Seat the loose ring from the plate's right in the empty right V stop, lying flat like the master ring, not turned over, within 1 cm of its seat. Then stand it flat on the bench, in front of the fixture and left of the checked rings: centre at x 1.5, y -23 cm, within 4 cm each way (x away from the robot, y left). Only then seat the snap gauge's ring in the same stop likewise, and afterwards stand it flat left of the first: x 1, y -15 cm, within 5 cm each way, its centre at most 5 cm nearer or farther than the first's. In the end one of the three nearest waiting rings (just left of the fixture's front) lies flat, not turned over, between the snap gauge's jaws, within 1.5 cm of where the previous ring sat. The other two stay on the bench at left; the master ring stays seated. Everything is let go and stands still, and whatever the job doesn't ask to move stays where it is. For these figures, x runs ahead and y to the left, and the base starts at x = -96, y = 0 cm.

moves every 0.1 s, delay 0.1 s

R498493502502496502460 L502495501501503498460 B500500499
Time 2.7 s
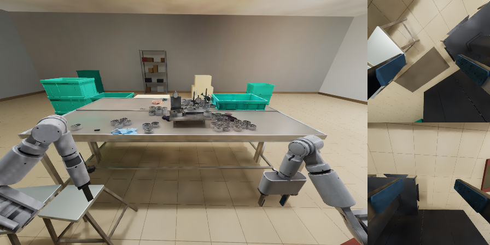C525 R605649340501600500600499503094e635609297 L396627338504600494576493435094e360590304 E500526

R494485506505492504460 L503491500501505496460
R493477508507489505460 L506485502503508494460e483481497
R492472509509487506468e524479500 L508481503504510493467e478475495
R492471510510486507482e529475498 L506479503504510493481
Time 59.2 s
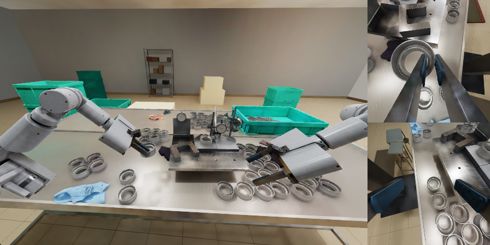C526 R562585328431571516524501597094e670557284 L464589355560579513520500402014e373568314 E500526

L501498500
hold
hold
L506501502e505502502
L524503505e521504507
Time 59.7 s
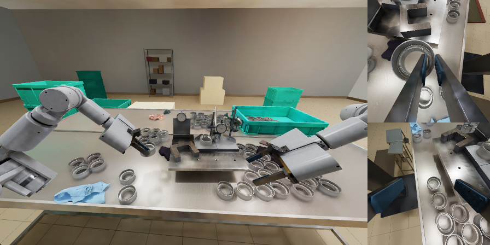C526 R562585328431571516524501597094e670557284 L464589355560579513521500402014e375568315 E500526

L546504507500499499490e541506512
L563505505e558508513
L573505500500499500490e568506510
L576503493e571503505
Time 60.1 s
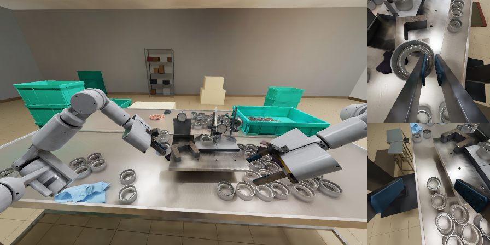C526 R562585328431571516524501597094e670557284 L489591359561578514523500403014e395571319 E500526

L570501489e566501500
L556499488501500501490e553499496
L535499491e533498496
L514499495e512499498
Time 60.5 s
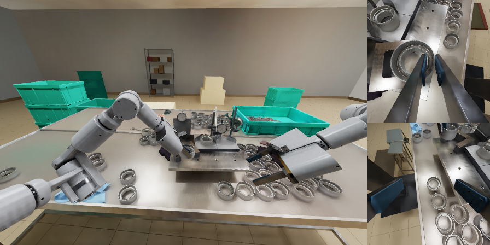C526 R562585328431571516524501597094e670557284 L511591355560579514523500403014e416571320 E500526

L502500499
hold
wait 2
L500504501
L500508501
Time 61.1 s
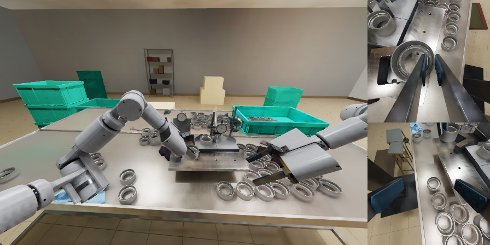C526 R562585328431571516524501597094e670557284 L513591354560579515523501403014e418572319 E500526

L499511502
L499512503
L498512504
L498512504
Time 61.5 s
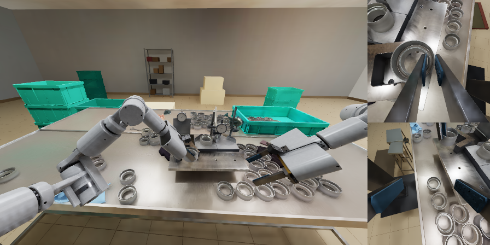C526 R562585328431571516524501597094e670557284 L513596355560579514523500403014e417574319 E500526

L498511506
L497510507
L497509508
L496508509
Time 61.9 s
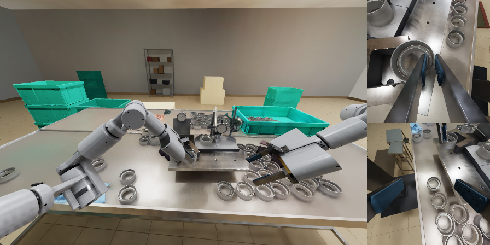C526 R562585328431571516524501597094e670557284 L512600357560579514523500403014e417577319 E500526

L496506510
L496505511
L496504511
L496503511
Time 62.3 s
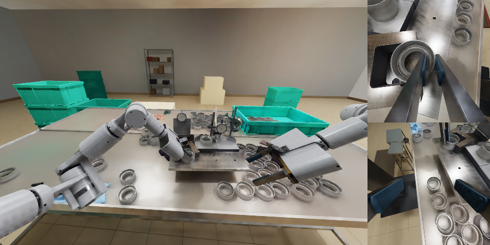C526 R562585328431571516524501597094e670557284 L510602363560579515523501403014e416577319 E500526

L496502510
L496501509
L497501507
L498501505
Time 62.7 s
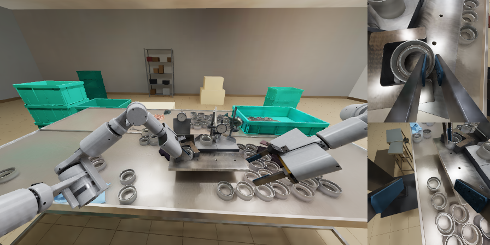C526 R562585328431571516524501597094e670557284 L508603366560579515523501403014e415576319 E500526

L499500503500500500521
L500500501500500500521
L500500500500500500515
hold
